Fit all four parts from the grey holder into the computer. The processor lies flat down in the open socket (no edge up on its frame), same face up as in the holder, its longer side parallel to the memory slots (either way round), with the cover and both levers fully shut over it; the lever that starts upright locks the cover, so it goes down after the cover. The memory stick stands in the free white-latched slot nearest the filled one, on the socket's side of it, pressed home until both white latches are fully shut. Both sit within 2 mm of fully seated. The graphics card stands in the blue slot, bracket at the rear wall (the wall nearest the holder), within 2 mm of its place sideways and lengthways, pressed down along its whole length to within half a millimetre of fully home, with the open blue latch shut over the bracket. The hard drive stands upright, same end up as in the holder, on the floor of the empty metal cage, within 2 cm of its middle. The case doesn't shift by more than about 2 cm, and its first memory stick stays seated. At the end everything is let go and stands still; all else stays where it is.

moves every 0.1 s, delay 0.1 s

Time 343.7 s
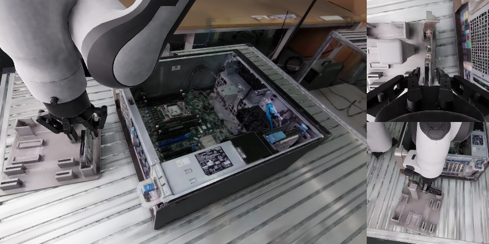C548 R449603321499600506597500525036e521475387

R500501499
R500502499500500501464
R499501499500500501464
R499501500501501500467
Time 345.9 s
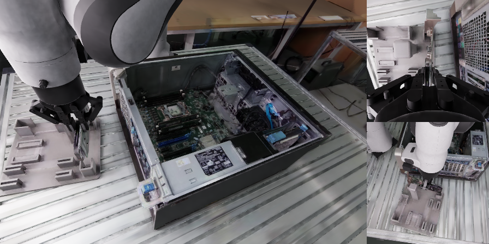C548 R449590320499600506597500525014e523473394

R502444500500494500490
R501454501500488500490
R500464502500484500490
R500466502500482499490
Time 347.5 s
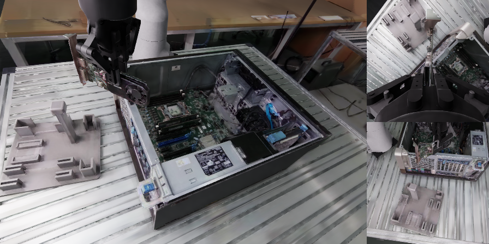C548 R476557325498600503534498594014e528469430

R531500507499482499490
R533500507499481499490e493499524
R533500507499481499490e491498524
R532500507499481499490
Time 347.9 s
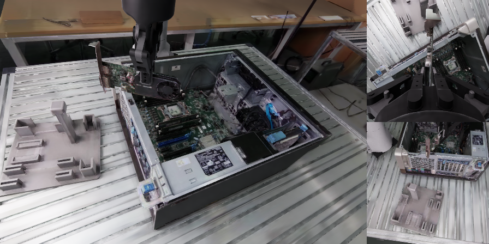C548 R489557328498600502506499600014e528470439

R532500506499482499490
R531500506499482499490
R530502506499481499490
R528504506499481499490
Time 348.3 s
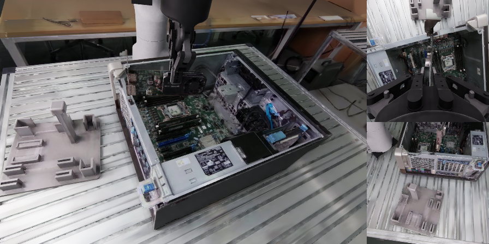C548 R503557331499600501478499598014e525469446

R521510504499485499490
R517515502500488499490
R510523500500493500490
R506526498
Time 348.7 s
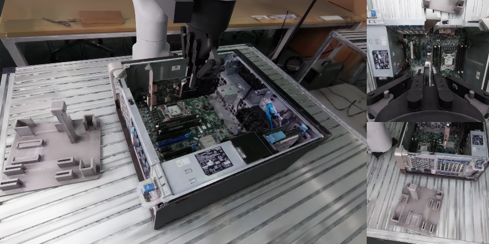C548 R511562333500600501458499591014e522469448

R500532498e492490485
R497535497e490488480
R496536496
R495535496
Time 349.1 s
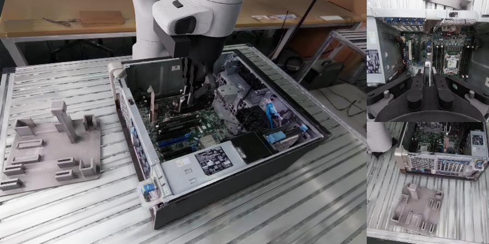C548 R511574333500600501457499590014e520465442

R498532496
R499528497
R499522497
R500512498
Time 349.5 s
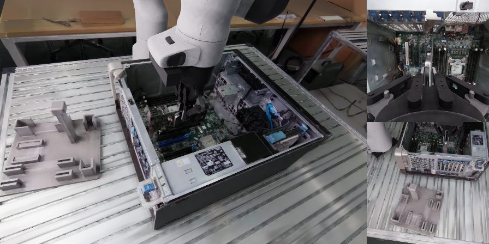C548 R509588332500600500457499591014e517462432

R501510499
R501510499
R500513499
R499510499
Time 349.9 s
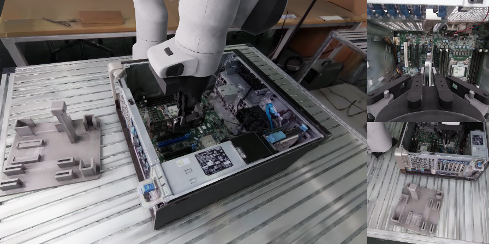C548 R509591332499600500457499590014e516461428

R501508499
R501508500
R500508500
R500508499
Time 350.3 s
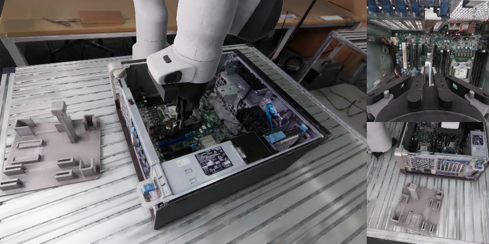C548 R509594332500600500457500590014e515461425

R501505499e493497493
R501502499
hold
hold
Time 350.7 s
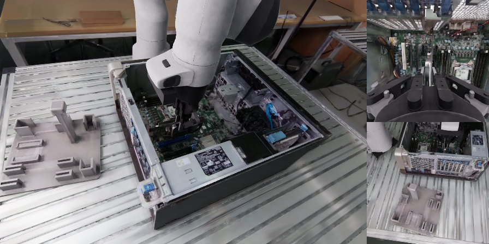C548 R509596331500600500457500590014e513460422

hold
hold
hold
hold
hold
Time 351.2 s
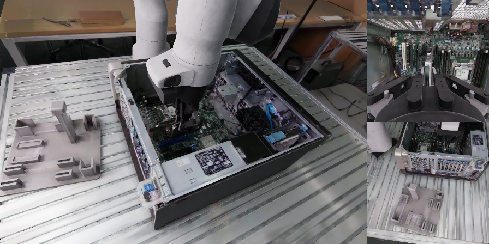C548 R509596331500600500457500591014e513460421

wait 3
R497504499
R494507497
R495506497
R497504497
R499503498
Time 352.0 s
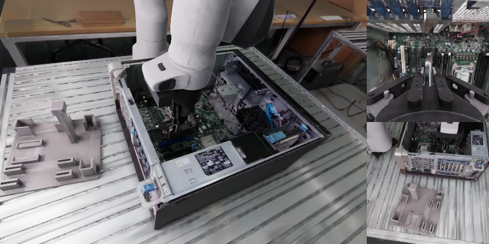C548 R507598331500600500458500591014e512459419

R498506499
R498507499
R500506499
R500504499
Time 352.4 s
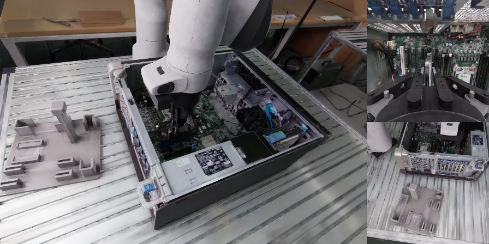C548 R507600330500600500458500591014e511459417

R500502500
R500503500
R500503500
R500504500
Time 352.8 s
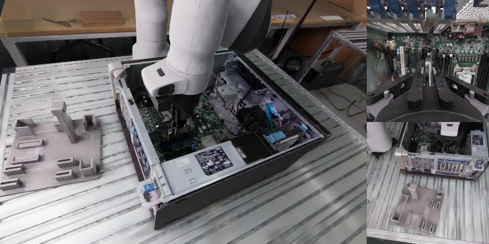C548 R507601330500600500457500590014e511459416

R500503500
R500503500
R500503500
R500502500
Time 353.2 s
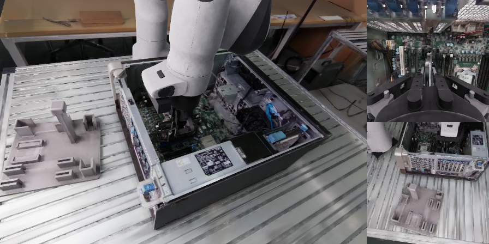C548 R507602330500600500457500590014e511459415

hold
hold
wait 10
R500501500500501500514
R500500500500501500511
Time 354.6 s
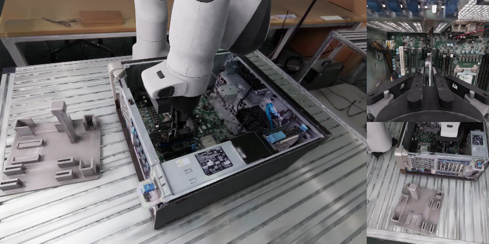C548 R507602330500600500457500590014e511460415

R500500500500501500511
hold
hold
hold
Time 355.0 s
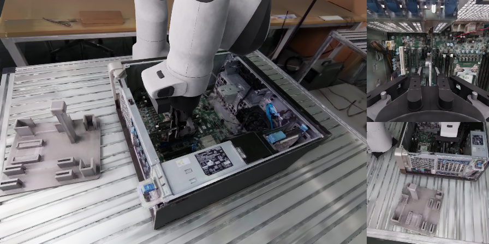C548 R507602330500600500458500591025e511459416

R498477499
R496454499500500499500
R485442494504500492486e493494536
R474444491507500485486e483492514
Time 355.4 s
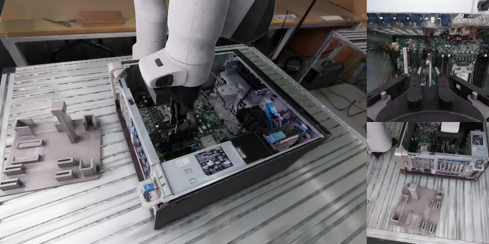C548 R506592329501600500458500591024e510458420

R463456486509500480477
R464467485509500481487
R472481487507499487488
R474489487505499491500
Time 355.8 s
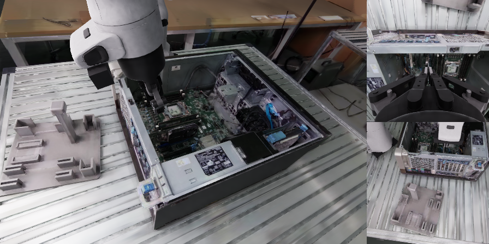C548 R493575324526596511459501591002e499455419

R474500490505500492500
R473502489505500491500
R474503488505500491500
R478505490505499491499
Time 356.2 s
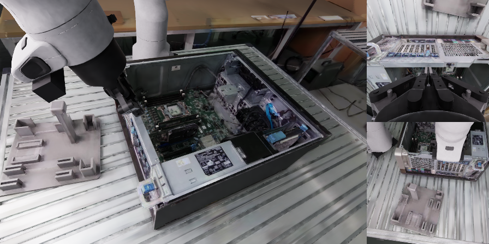C548 R481574318540590517459501591001e481454408

R488505495503500495499
R491508497502500498499
R494511499502500500499
R495512498
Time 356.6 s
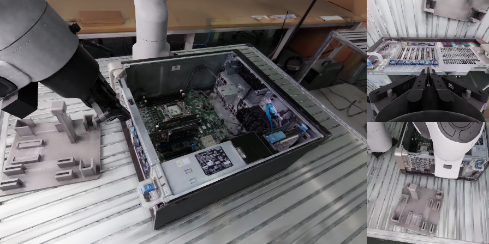C548 R478576317544587521458500591001e469456403

R495512498
R497509501
R500509501
R500510501
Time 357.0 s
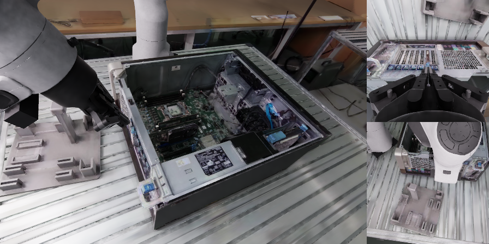C548 R477580316545587521458500591001e465457401

R498510500
R498510501
R499509501
R499506501
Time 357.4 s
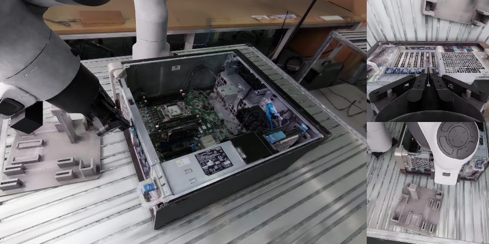C548 R477583316545587521458500591001e463458400

R499503500
R498501500
R498501501
R498502501
R499502501
hold
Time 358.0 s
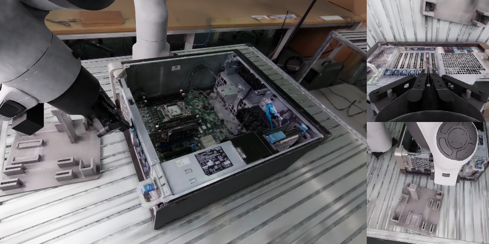C548 R477584316545587521459500591001e462458399

hold
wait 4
R501503500
R502505501
R502504501
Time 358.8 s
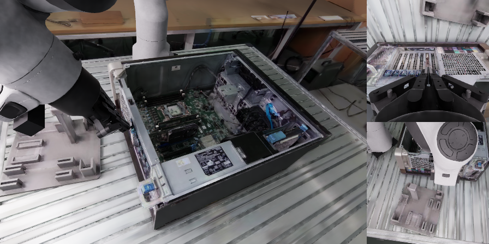C548 R477585316545587521459499591001e462458399

R501504501
R501504501
R501506501
R501507501
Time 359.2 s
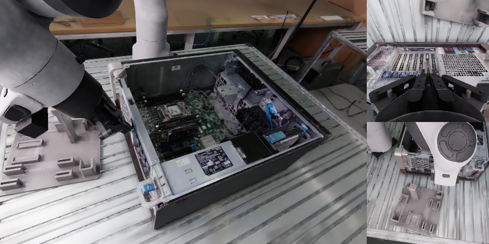C548 R477586316545587521459499591001e461459398

R501506501
R501506501
R501504501
R501503502
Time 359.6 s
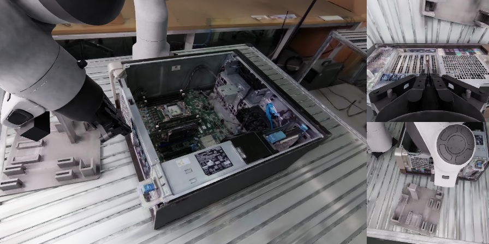C548 R477588316545587521459500591001e460459398

R501501502
hold
hold
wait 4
R496497498
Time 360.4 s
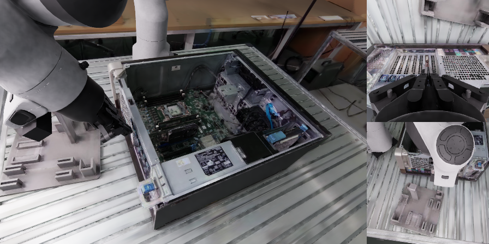C548 R477588317545587521459499591001e460459398

R492496496
R486489493500500499535
R483484492500499499535
R483479492500499500540
R483478492500500500540
